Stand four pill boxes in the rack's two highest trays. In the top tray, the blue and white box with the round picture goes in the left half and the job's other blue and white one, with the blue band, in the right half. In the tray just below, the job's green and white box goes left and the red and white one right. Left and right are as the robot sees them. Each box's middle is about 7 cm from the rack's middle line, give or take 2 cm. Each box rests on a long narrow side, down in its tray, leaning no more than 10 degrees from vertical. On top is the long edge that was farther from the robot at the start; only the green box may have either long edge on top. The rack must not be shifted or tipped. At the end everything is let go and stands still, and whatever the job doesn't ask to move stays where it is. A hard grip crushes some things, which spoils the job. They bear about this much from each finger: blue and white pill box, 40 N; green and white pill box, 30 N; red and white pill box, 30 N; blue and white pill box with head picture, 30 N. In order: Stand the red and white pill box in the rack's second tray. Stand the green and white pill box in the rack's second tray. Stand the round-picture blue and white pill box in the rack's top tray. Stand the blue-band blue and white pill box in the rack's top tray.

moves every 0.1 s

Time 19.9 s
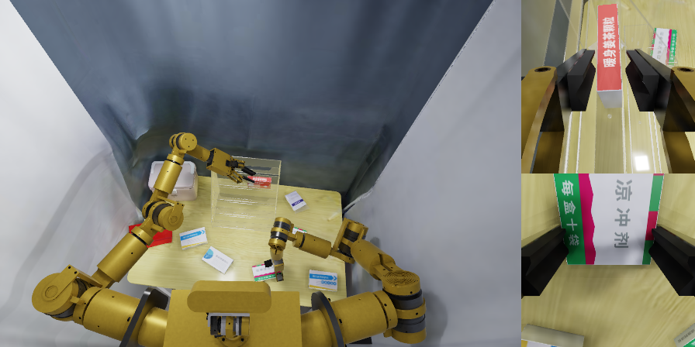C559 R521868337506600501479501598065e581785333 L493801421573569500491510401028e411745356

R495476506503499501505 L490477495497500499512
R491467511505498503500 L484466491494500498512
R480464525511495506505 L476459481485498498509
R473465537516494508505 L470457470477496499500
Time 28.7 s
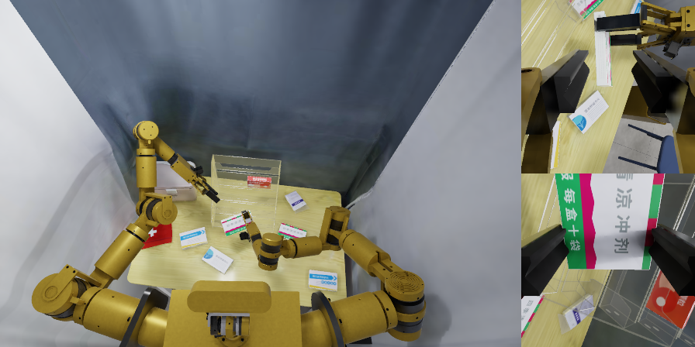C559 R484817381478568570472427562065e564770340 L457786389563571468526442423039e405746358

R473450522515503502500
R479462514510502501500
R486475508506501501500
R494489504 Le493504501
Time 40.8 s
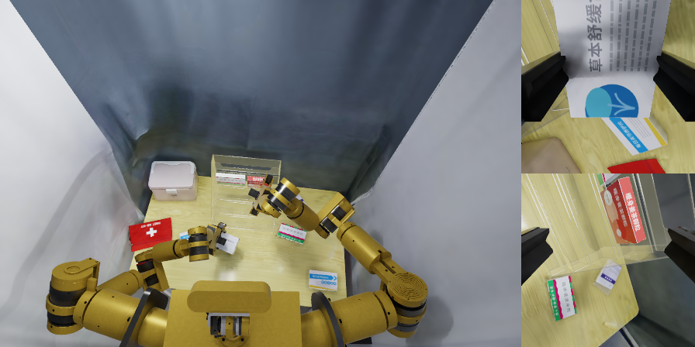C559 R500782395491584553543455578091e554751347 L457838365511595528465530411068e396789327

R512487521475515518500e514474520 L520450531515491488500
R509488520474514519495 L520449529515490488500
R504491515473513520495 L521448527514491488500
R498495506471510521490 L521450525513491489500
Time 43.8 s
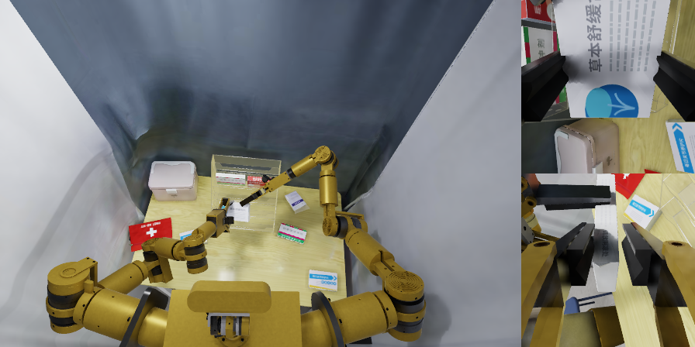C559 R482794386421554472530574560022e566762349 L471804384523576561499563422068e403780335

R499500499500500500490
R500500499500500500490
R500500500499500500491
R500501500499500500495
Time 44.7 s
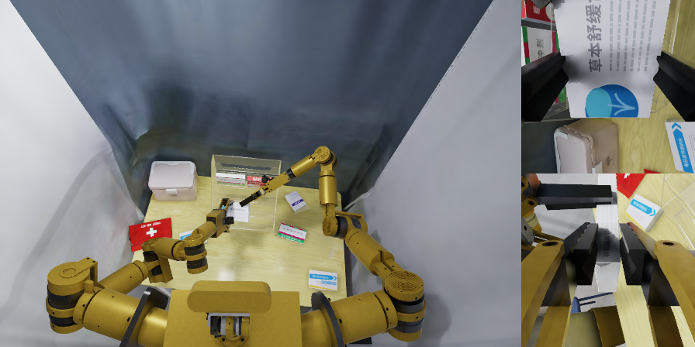C559 R482794386421554472529575560018e566762349 L471804384523576560498562422070e403780335

L499499499500500500524
L496496497500500500518
L493494495
R497494507503499500500 L488489491e498495506
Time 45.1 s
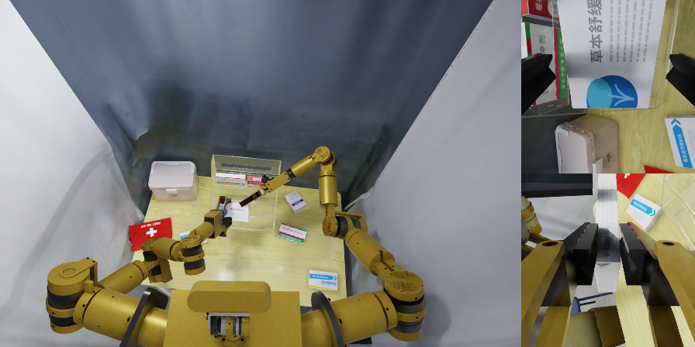C559 R482794386421554472529574560018e566760350 L468802382523576560499562422091e403780335

R496489514506497500500 L484486489e499494507
R492473530514495501500 L483499495497499502500
R489461543520493502500 L484515498493497503500
R490452549526492503500 L475535500488493503500
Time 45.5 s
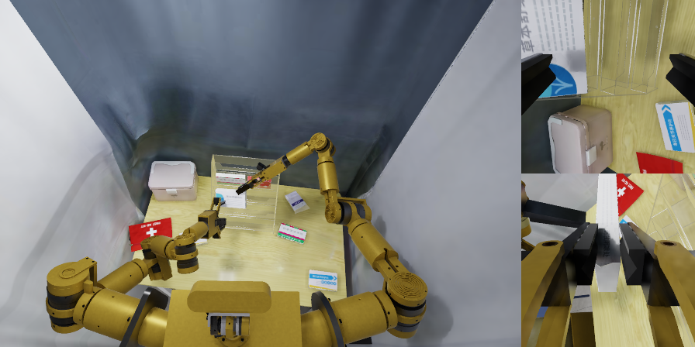C559 R477784399422558478522559578018e566745356 L461805380519581556500557418091e401780336

R491449551530492504500 L468549499484491503500
R492452554534493504500 L461555496483490504500
R494454554536494505500 L459555493482490503500
R496469552532496503500 L458555490482489503500
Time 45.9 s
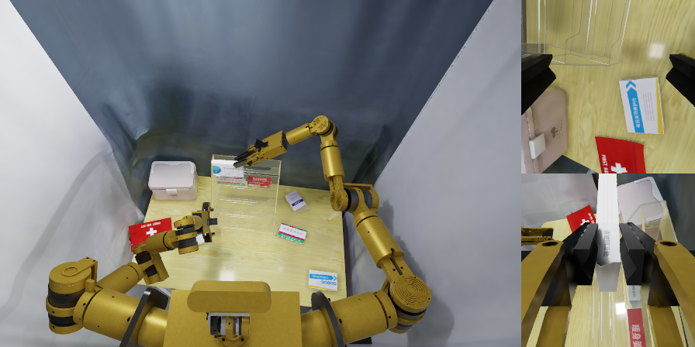C559 R474766422420560500510513599018e567729360 L446826378509593536510535407091e393786333

R498483549527499501500e495497499 L456554488482488504500
R499497530516500500500e495505498 L458551486482488504500
R499508514506501500500 L459548486483488504500
R500511505 L470535490488492503500
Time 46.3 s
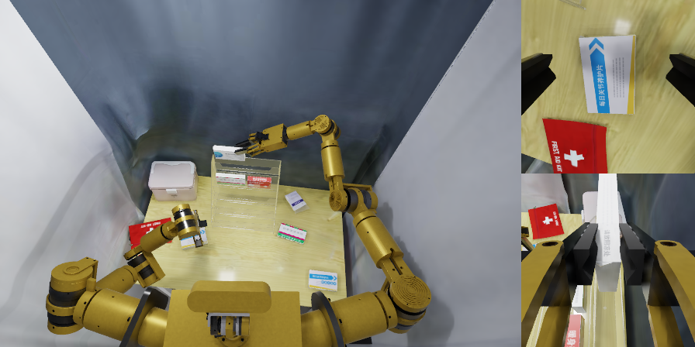C559 R475765435420559513511493599018e567729359 L430846373500599513524513404091e385790331

R500508501 L481523493492495502500
R499504500 L491511497496497501500
R500501500 L496503499
hold
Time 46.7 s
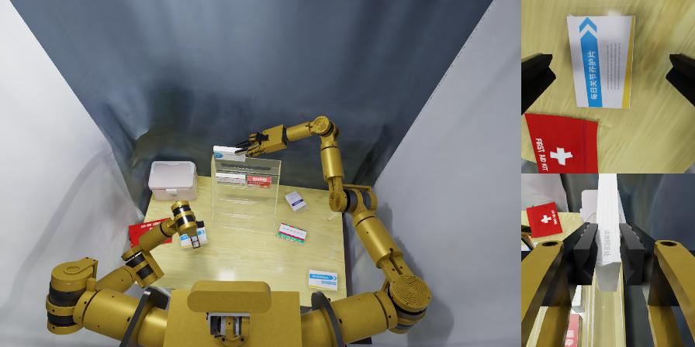C559 R475767435420559513511492599018e566731359 L427851372498600508527508404091e383791330

hold
R499501500 L495504500499500501500
R498503500 L490508500498500501500
R497509500 L479517500496499501500
R496513500 L470525500494499501500
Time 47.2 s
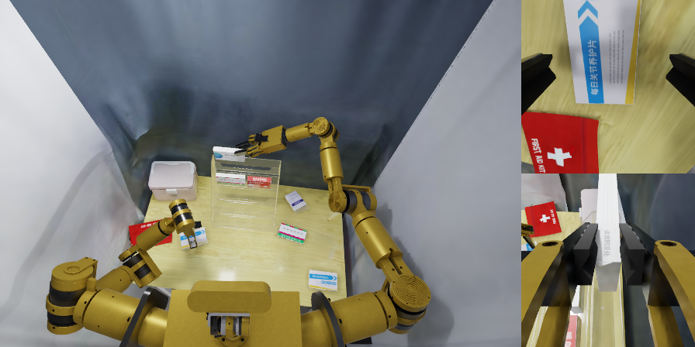C559 R475769435420559514511492599018e566732359 L422855372497600504527504404091e379791330

R497519499 L471528500494498502500
R499522499 L477527499496498502500
R500524499 L487525498
R500522499 L492525498
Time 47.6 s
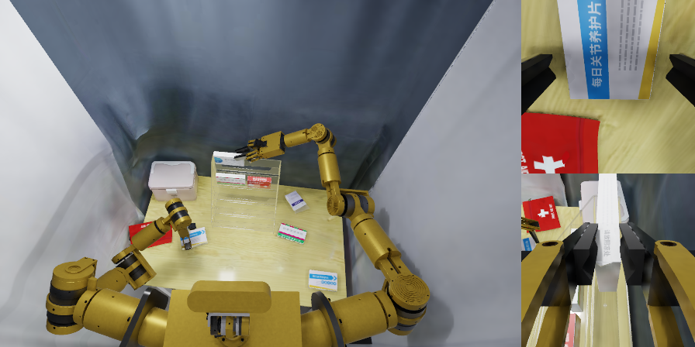C559 R474778435420559513511492599018e566737358 L415866372496600499528500404091e374793328

R499518499 L495518498500500500495
R500514499 L496512497500500500495
R500509499 L498506498499500500490e503503495
R500506500 L499502499499500500490e505502497
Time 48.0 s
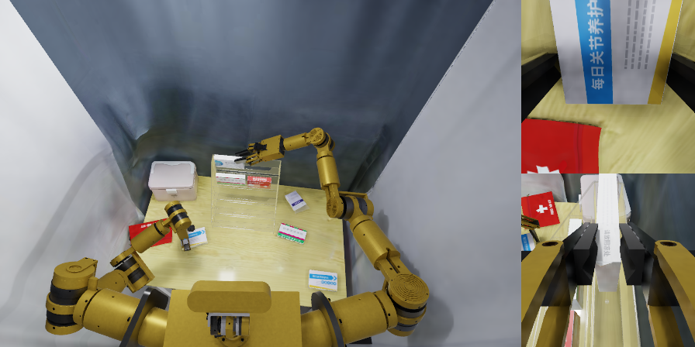C559 R474782435421559513511492599018e566740358 L413871372496600499528500404082e372794326

R500503500500499500514 L502500499500500500490
R500502500500499500508 L501500499500500500490
R500500500500500500505 L501500499500500500490
L500500500500500500490
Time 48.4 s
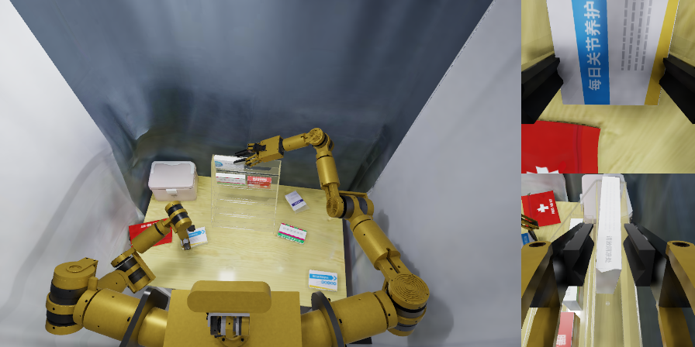C559 R473783434420559513509492599027e566739358 L413870372496600499529500404072e373794326

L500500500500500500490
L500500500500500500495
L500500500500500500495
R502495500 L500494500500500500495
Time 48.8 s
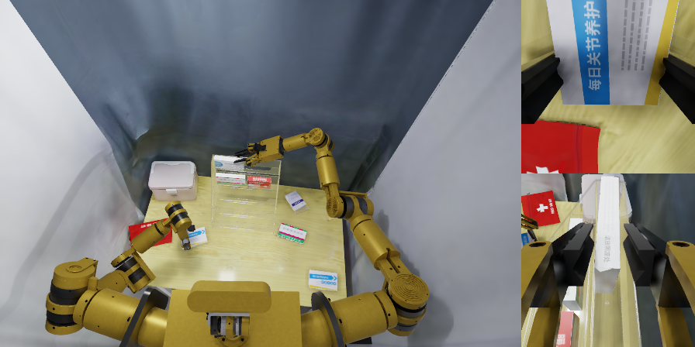C559 R473783434420559512509492599027e566739358 L412870372495600499528500404072e373794326

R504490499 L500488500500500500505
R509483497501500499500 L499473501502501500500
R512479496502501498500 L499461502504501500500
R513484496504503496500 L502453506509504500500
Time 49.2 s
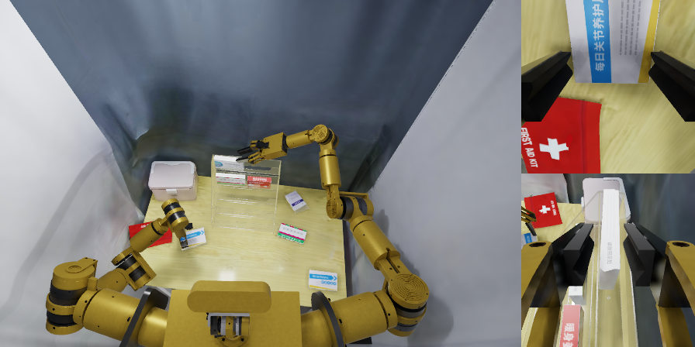C559 R477775433422560515511490599027e566741357 L412858372495600503527504404067e374793327

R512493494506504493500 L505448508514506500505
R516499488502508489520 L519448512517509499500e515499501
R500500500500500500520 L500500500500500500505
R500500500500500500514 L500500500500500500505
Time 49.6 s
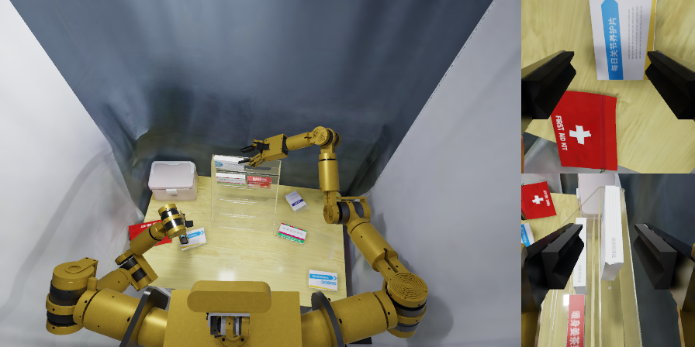C559 R480775431427565519514487598045e564746355 L414846374495599515522516404061e377793328

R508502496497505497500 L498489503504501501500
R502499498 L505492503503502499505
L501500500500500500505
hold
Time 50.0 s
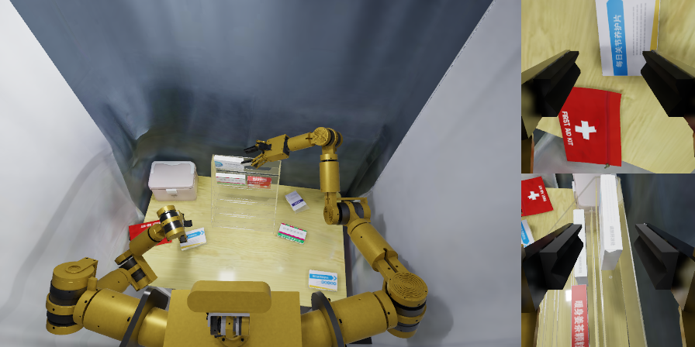C559 R482774431429567521517487598046e564747355 L414844375496598518520518404054e377793328

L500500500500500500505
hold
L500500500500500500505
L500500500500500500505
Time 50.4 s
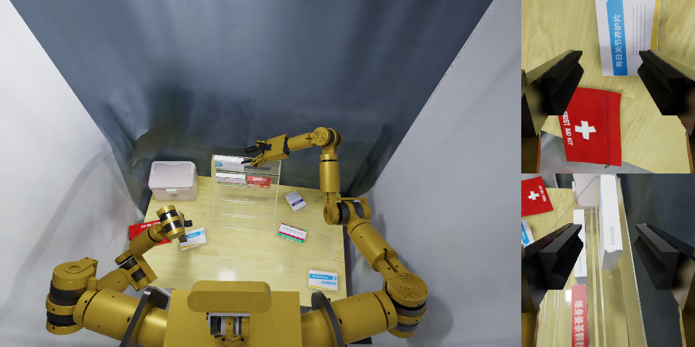C559 R482774431429567521517487598046e564747355 L414844374495598518520518404048e377793328

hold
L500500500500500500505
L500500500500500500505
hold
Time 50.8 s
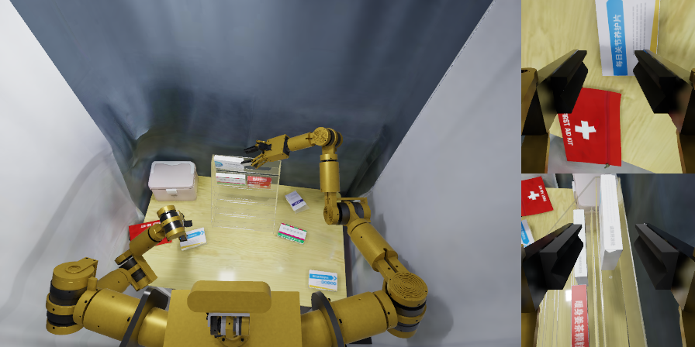C559 R482774431429567521517487598046e564747355 L414844374495598518520518404042e377793328

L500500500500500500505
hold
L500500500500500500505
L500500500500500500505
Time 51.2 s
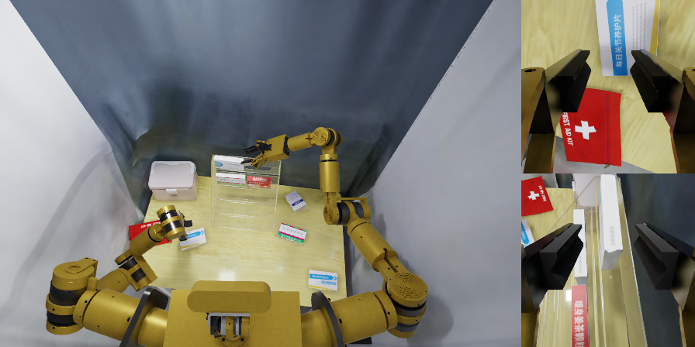C559 R482774431429567521517487598046e564747355 L414844374495598518520518404035e377793328

hold
L500500500500500500505
L500500500500500500505
hold
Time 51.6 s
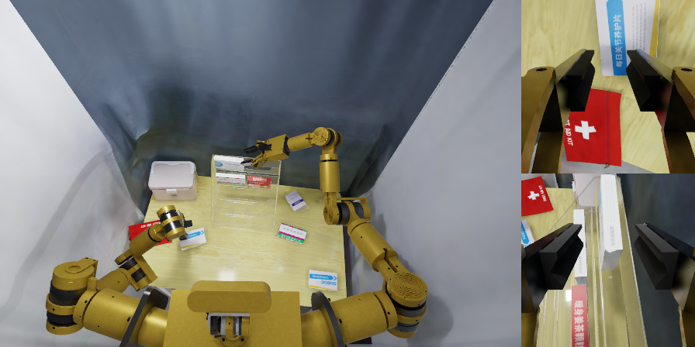C559 R482774431429567521517487598046e564747355 L414844374495598518520518404028e377793328

L500500500500500500505
hold
L500500500500500500505
L500500500500500500505
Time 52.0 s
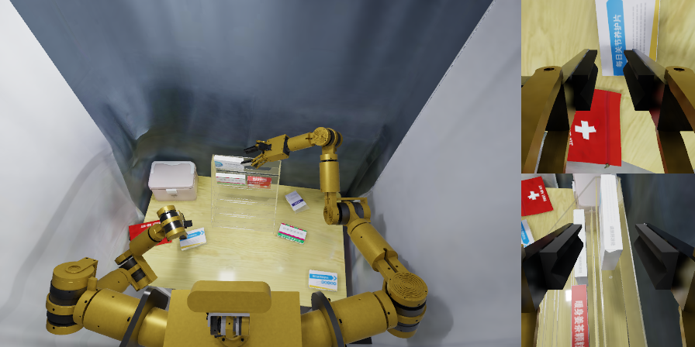C559 R482774431429567521517487598046e564747355 L414844374495598518520518404022e377793328

hold
L500500500500500500505
L500500500500500500505
hold
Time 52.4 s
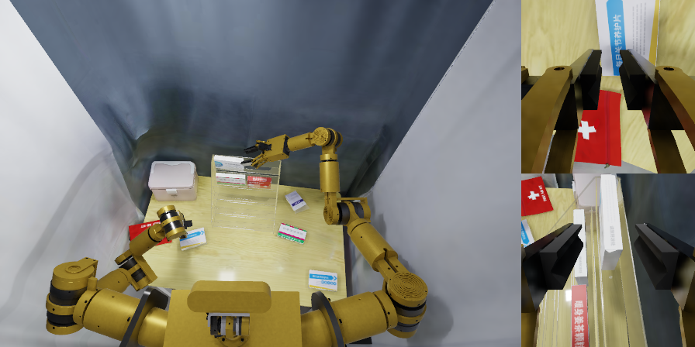C559 R482774431429567521517487598046e564747355 L414844374495598518520518404015e377793328

L500500500500500500505
hold
L500500500500500500505
L500500500500500500505
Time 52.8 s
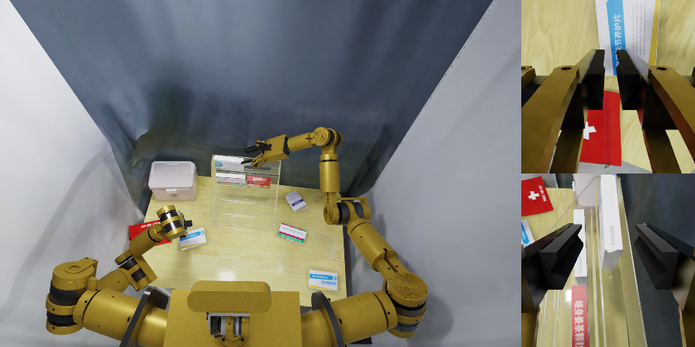C559 R482774431429567521517487598046e564747355 L414844374495598518520518404009e377793328

hold
L500500500500500500505
L500500500500500500505
hold
